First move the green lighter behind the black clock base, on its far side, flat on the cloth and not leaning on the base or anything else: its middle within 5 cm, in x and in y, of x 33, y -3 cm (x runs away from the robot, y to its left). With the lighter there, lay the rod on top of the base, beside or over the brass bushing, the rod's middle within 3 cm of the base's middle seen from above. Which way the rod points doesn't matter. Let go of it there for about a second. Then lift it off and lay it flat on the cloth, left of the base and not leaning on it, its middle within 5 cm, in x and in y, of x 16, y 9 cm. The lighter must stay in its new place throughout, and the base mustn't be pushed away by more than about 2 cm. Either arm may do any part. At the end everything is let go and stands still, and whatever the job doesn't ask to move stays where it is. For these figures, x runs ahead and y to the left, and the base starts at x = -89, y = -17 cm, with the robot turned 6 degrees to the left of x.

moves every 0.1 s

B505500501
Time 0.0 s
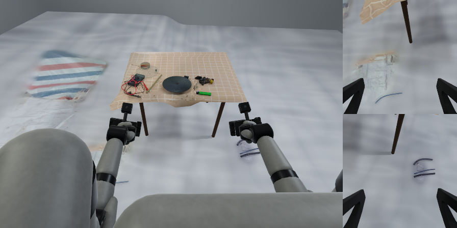C547 R586662383513568572598479502089e576606268 L447661383489567574598520497090e457607266

R499498502 L502499502 B510500501
R499498502 L502499501 B515500501
R499498502 B518500500
R499498501 B519500500
L502499502 B519500501
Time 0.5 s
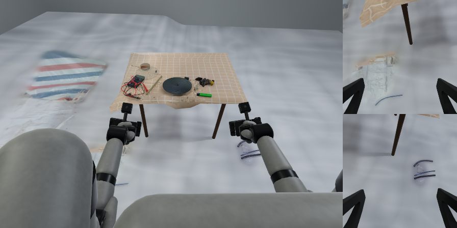C547 R586662383513568572598479502089e576606268 L447661383489567574598520497090e457607265

L501500501 B519500501
R500499501 B519500501
R500499501 B519500500
B519500500
B519500501
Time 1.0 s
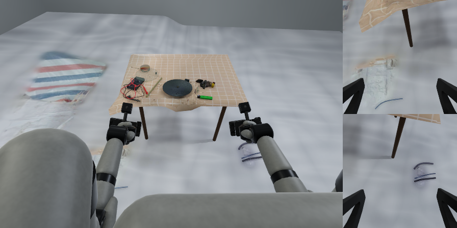C547 R586662383513568572598479502089e576606268 L447661383489567574598520497090e457607265

B519500501
B519500501
B519500501
B518500501
B518500500
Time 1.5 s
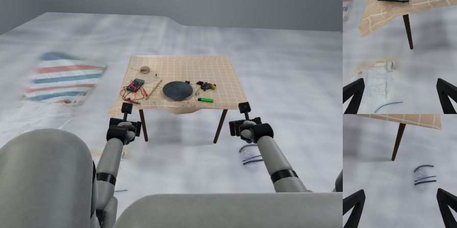C547 R586662383513568572598479502089e576606268 L447661383489567574598520497090e457607265

B518500500
B519500501
B519500501
B519499501
B519499501
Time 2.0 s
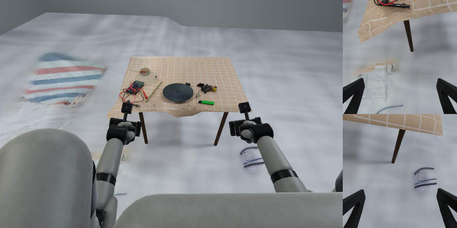C547 R586662383513568572598479502089e576606268 L447661383489567574598520497090e457607265

B519500500
B519500500
B519500501
B519500501
B519500501
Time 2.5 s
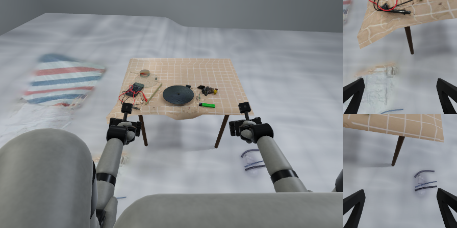C547 R586662383513568572598479502089e576606268 L447661383489567574598520497090e457607265

B519500501
B519500501
B519500500
B519500500
B519500501
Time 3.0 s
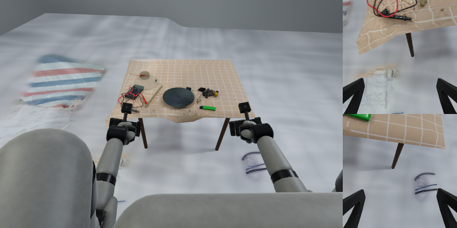C547 R586662383513568572598479502089e576606268 L447661382489567574598520497090e457607265

B519500501
B519500500
B518500500
B518500501
B518500501
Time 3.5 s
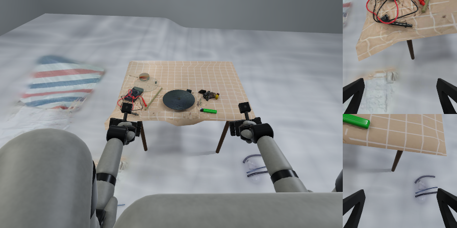C547 R586662383513568572598479502089e576606268 L447661382489567574598520497090e457607265

B519500501
B519500501
B519500501
B519500500
B519500500
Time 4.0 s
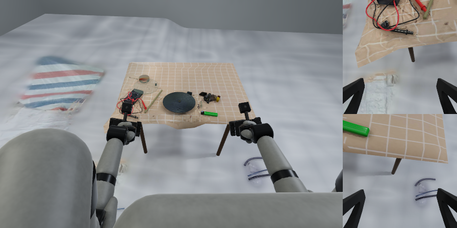C547 R586662383513568572598479502089e576606268 L447661382489567574598520497090e457607265

B519500501
B519500501
B519500501
B519500501
B519500500
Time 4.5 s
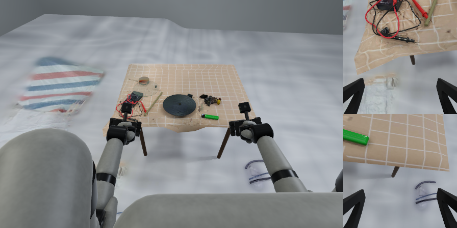C547 R586662383513568572598479502089e576606268 L447661382489567574598520497090e457607265

B519500500
B519500501
B519500501
B519500500
B518500500
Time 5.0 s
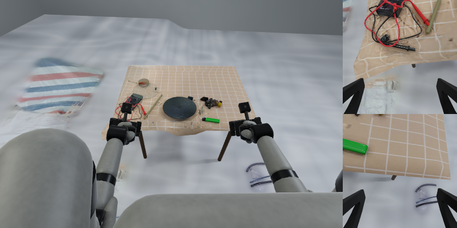C547 R586662383513568572598479502089e576606268 L447661382489567574598520497090e457607265

B518500501
B518500501
B519500501
B519500500
B519500500
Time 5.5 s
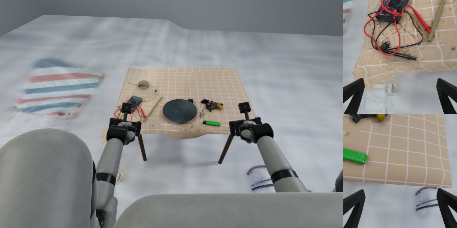C547 R586662383513568572598479502089e576606268 L447661382489567574598520497090e457607265

B519500501
B519500501
B519500501
B519500501
B519500500
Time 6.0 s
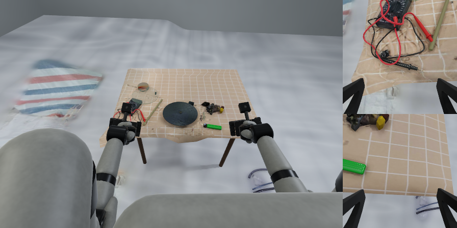C547 R586662383513568572598479502089e576606268 L447661382489567574598520497090e457607265

B519500500
B519501501
B519501501
B519501500
B519500500
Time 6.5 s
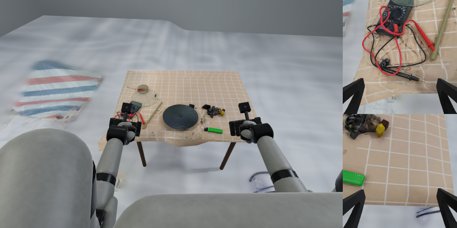C547 R586662383513568572598479502089e576606268 L447661382489567574598520497090e457607265

B519500501
B519500501
B519500501
B518500501
B518501500
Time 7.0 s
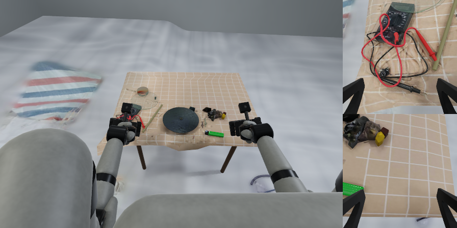C547 R586662383513568572598479502089e576606268 L447661382489567574598520497090e457607265

B518501500
B519501501
B519501501
B519500501
B519500501
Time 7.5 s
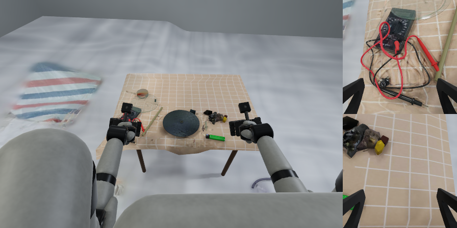C547 R586662383513568572598479502089e576606268 L447661382489567574598520497090e457607265

B519500500
B519500500
B519500501
B519501501
B519501501
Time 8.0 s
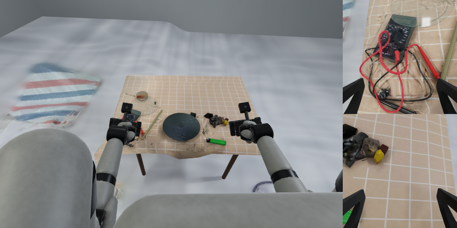C547 R586662383513568572598479502089e576606268 L447661382489567574598520497090e457607265

B519501501
B519501500
B519500500
B519500501
B519500501
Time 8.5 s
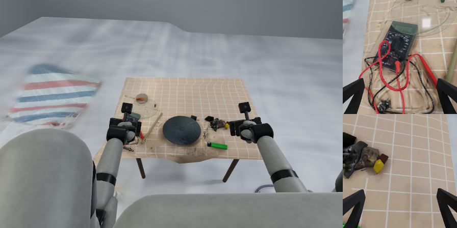C547 R586662383513568572598479502089e576606268 L447661382489567574598520497090e457607265

B519500500
B519500501
B519501501
B519501500
B519501500
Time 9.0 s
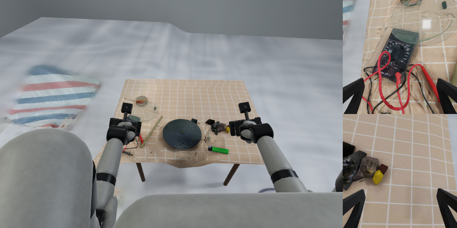C547 R586662383513568572598479502089e576606268 L447661382489567574598520497090e457607265

B519501501
B519500501
B519500501
B518500501
B518500501
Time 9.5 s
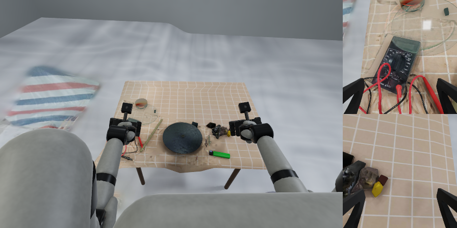C547 R586662383513568572598479502089e576606268 L447661382489567574598520497090e457607265

B518501500
B519501500
B519501501
B519501501
B519500501
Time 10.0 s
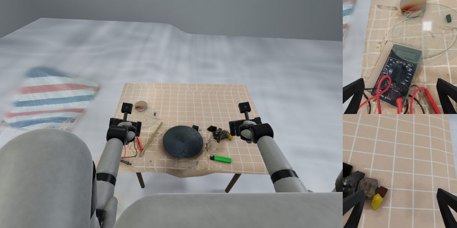C547 R586662383513568572598479502089e576606268 L447661382489567574598520497090e457607265

B519500500
B519500500
B519500501
B519501501
B519501501
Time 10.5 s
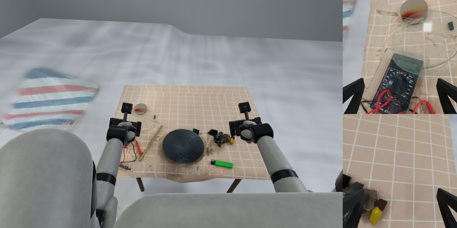C547 R586662383513568572598479502089e576606268 L447661382489567574598520497090e457607265

B519501500
B519501500
B519500501
B519500501
B519500501
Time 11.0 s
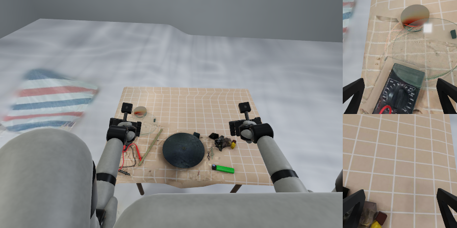C547 R586662383513568572598479502089e576606268 L447661382489567574598520497090e457607265

B519500501
B519501500
B519501500
B519501501
B519501501
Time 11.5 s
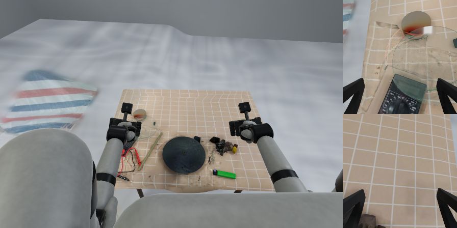C547 R586662383513568572598479502089e576606268 L447661382489567574598520497090e457607265

B519500501
B519500501
B519500500
B518501500
B518501501
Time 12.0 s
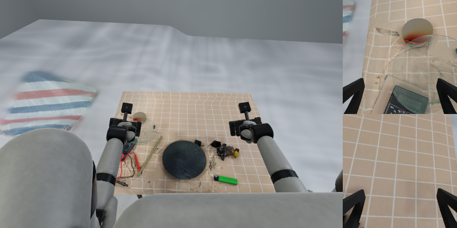C547 R586662383513568572598479502089e576606268 L447661382489567574598520497090e457607265

B518501501
B519501501
B519500500
B519500500
B519500501
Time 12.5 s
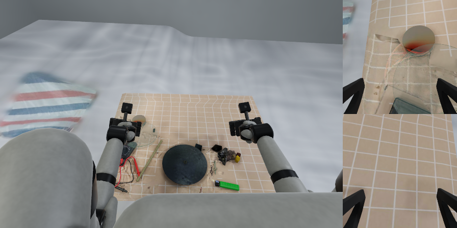C547 R586662383513568572598479502089e576606268 L447661382489567574598520497090e457607265

B519501501
B519501501
B519501501
B519501501
B519500500
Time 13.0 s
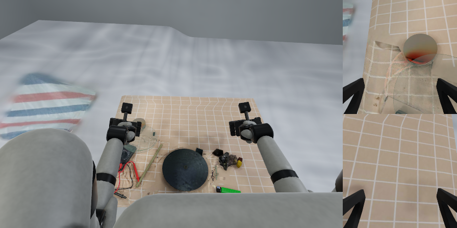C547 R586662383513568572598479502089e576606268 L447661382489567574598520497090e457607265

B519500500
B519500501
B519501501
B519501500
B519501501
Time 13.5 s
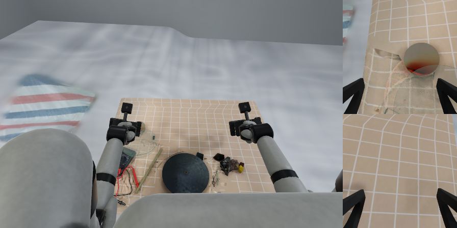C547 R586662383513568572598479502089e576606267 L447661382489567574598520497090e457607265

B514501501
B509500500
hold
hold
hold
hold
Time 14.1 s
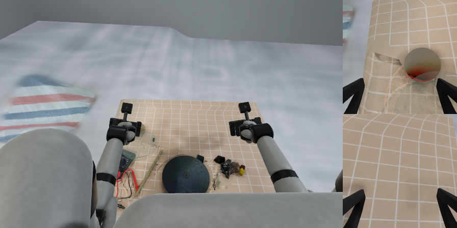C547 R586662383513568572598479502089e577606267 L447661382489567574598520497090e456607265

R498501493499496500460 L505499492498502500460
R495501486498493500460 L509498485495503499460
R495504477495489499471 L516496476492505499460
R491509469493487500492 L520499468490507498481
R493507472494488500500 L518499471492507498500
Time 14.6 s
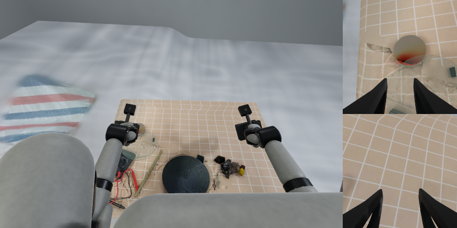C547 R584661376502571571596479518045e584605260 L453659374494574567598518489033e453607260

R493506474495488500500 L516500471491507499500
R491506472495487500500 L520498468490507499500
R492507472494488500500 L521497470491507498500
R492508471494488500500 L519498470491507498500
R491505471494487500500 L519498467490507498500
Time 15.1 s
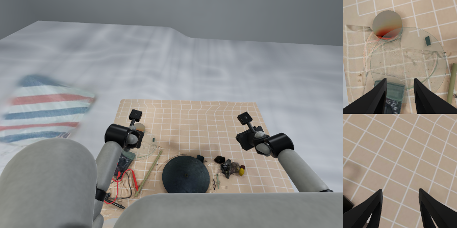C547 R580661364488576564590481539045e594602252 L461657359501584555596514476033e448607254

R491505472494487500500 L520497469490507498500
R491506472494487500500 L520498469490507498500
R491506471495487500500 L520497468490507498500
R491505472495488500500 L520497469491507498500
R491505470494487500500 L520497469490507498500
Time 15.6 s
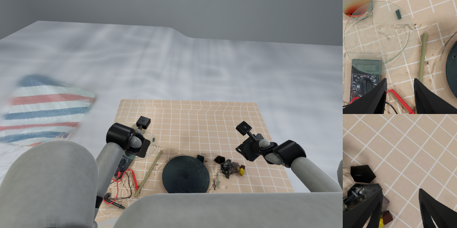C547 R576663351476581553579485560045e604595246 L470656344508592539593507464033e445605251

R490504468494484500500 L520497467490508498500
R493504474495488500500 L516497475493506498500
R493505471494487500500 L508499488496503499500
R490503467494484500500 L504501495e494496502
R495502476496489499500 L504500497e493496502
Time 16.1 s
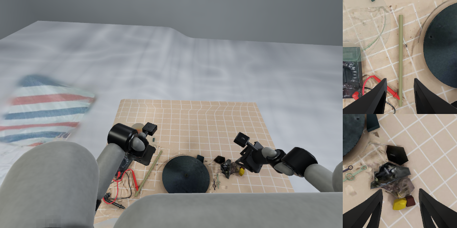C547 R571664338465585538561491578045e612587243 L476656335514595529591500458033e443604250

R496504477495489499500 L497500500
R492503474494484500500 L498499502
R492505471493481500500
R494507472493481499500
R492510468495486499500
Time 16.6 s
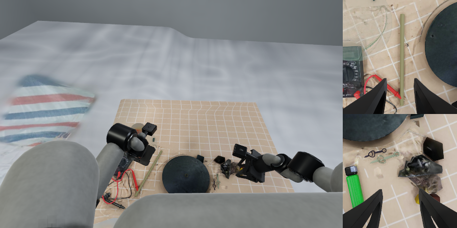C547 R567666325456588519538499592045e617579243 L476655335513595529591500458033e442604251

R493511469498491498500
R492513467499494498500
R494510476499496498500e505491499
R495510480499495498500e503493502
R497508487501495498500
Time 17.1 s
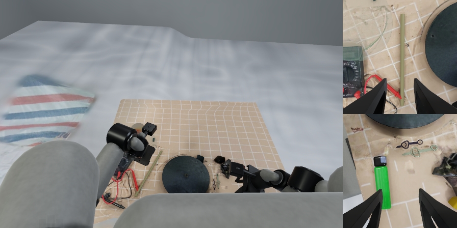C547 R563671312457590512528501596045e619575242 L476655335513595529591501458033e442604251

R498506491501496498500
R498506490500497499500 Le496497502
R496506488 Le495497502
R497506490499498500500
R497505491500497499500
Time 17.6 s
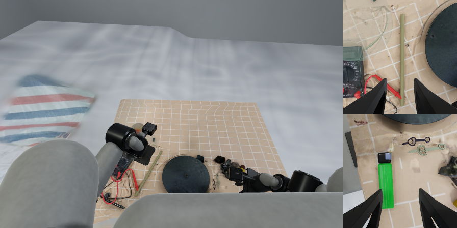C547 R563673309459590511524499597045e619575242 L476655335513595529591501458033e441603251

R497505491e501496504
R496505491500498500500e501496504
R499503497
R505501504
R504500503
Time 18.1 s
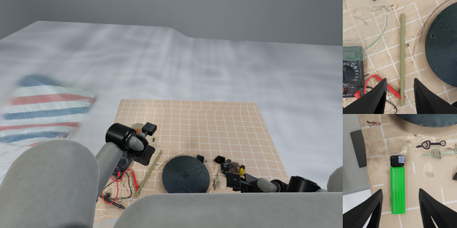C547 R561675305458590509521501598045e619575242 L476655335513595529591501458033e441603251

R504501503
R503501502
R503501502
R502500502
R501500501
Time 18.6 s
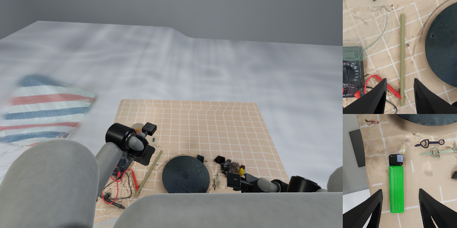C547 R561675305458590509522500598045e619575242 L476655335513595529591501458033e441603251

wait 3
R501507498
R500513495
R499516495
R494514494498499502500
R495513494
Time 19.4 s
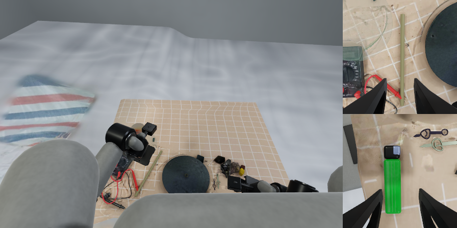C547 R563681305460591510521498598045e617578241 L476655335513595529591501458033e441603251

R495510494
R495506497
R496506497
R496507497
R496508498
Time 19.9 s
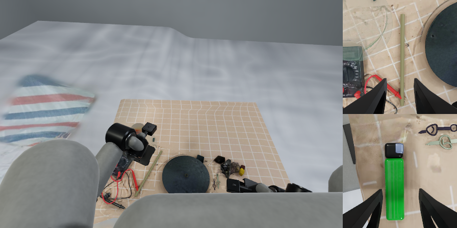C547 R563684304460591510521499598045e615581240 L476655335513595529591501458033e441603251

R496506498
R496503498499500501460
R496501498499500501460
R496500497499500501470
R497501497499500501478
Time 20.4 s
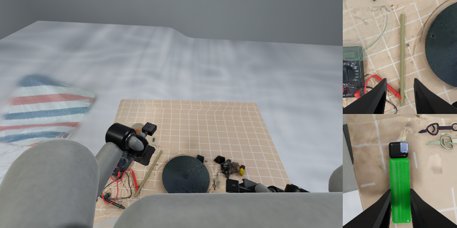C547 R563685305459591510521499598023e615582239 L476655335513595529591501458033e441603251

R497501497499500501478
R497501497499500501478
R497501497
R498500498
R498500498
hold
R499490500
R499480500500502500490
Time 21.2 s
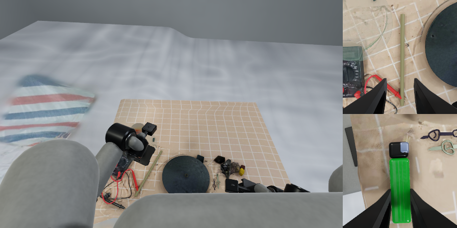C547 R561683304457590509521500598023e615581240 L476655335513595529591501458033e441603251

R498471507500505499490
R499468513501507498490
R496468515502507499490
R492480522502510499490
R487491530501514498490e488520507
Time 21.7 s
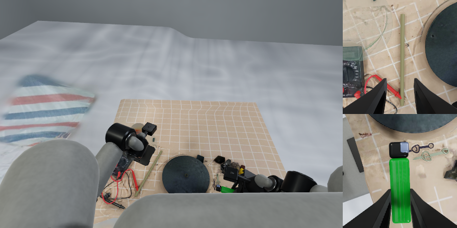C547 R558672308461591513535502594023e617577242 L476655335513595529591501458033e441603251

R485493529502511500490e488518509
R487494532503509500490
R491498537503511498490
R481498539503513500490
R487497525502508500490
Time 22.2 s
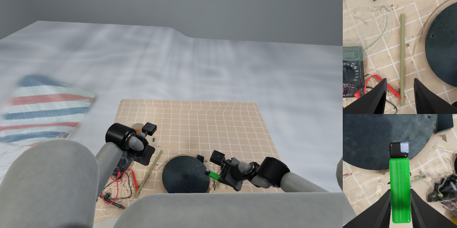C547 R548671322462590521551502586023e608590247 L476655335513595529591501458033e441603251

R491497527502508499490
R490499532501510498490
R481497538502512500490e472521522
R487495527503507500490
R491496526502508499490
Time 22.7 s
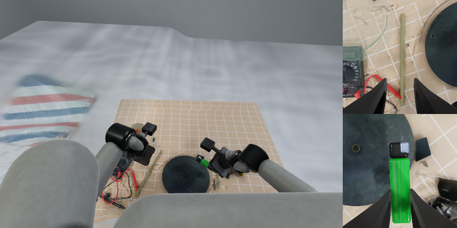C547 R542671334467591526563501578023e597598253 L476655335513595529591501458033e441603251

R488500528501511498490
R480498535502512500490
R487495526502507500490
R491497525501508499490
R491500530501511498490
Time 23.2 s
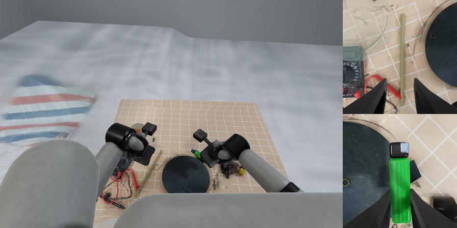C547 R534672345472591530574501567023e585604260 L476655335513595529591501458033e441603251

R482498536501513500490
R489494526502508500490
R492494527502508499490 L499505498
R492499530501511498490 L498510495499500501500
R483497536501513499490 L498514492
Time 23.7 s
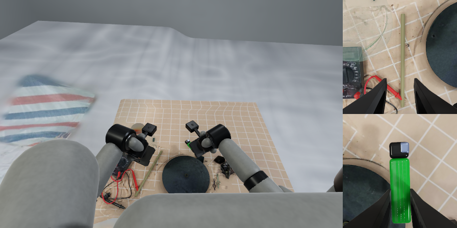C547 R526673357477591534584501554023e569607269 L476657335513595529590501457033e440603251

R488493525502507499490 L498509494
R490498524502509499490 L495515491497500502500
R492506528501513498490 L494522488496500503500
R488504524500511500490 L495520489497500502500
R488506518502507501490 L495517491497500502500
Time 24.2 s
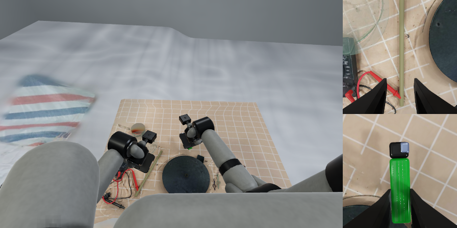C547 R519675368482591538592501540023e553605277 L474664331511596525590501457033e440602250

R499516514502508499490 L495517491497500502500
R502522507500507498490 L496517491
R501517504499505499490 L497513493499500501500
R502508506501503499490 L497514491497500501500
R502501508502502499490 L498512492
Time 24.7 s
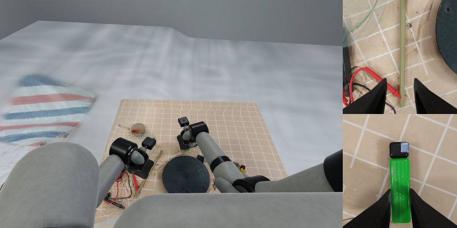C547 R518683370486591539594501533023e547602281 L473671328509597522590501457033e439602249

R505502505 L497510494499500501500
R506504503 L499509494498500501500
R506503504 L499510493
R505502504 L498509494
R505502504501502499490 L499508495499500501500
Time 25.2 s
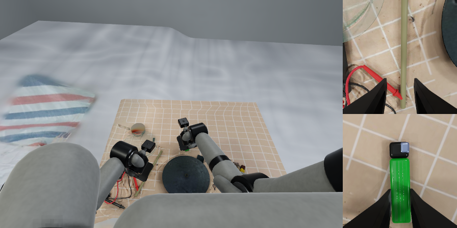C547 R518685370486591540595501532023e546601282 L472674327508597521591502458033e439602248

R505501504 L500508494
R506501502 L500505496
R506501501 L500502498
R506501501 L500502498
R506501501 L500502498
